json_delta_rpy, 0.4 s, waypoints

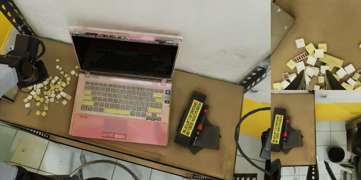R 280 -356 311, 47 -2 -88, 0 -100 2, 98. L 352 393 59, 20 25 -95, 64 -77 -7, 26. Camera 123 -36 895, 31 8 -95, 25 -97 0

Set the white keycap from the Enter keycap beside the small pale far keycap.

{"right": {"position": {"x": 0.0, "y": 0.0, "z": 0.1}}, "left": {"position": {"x": 12.2, "y": 5.7, "z": -10.3}, "rotation": {"roll": 0.8, "pitch": -1.0, "yaw": 0.3}, "grip": 0.25}}
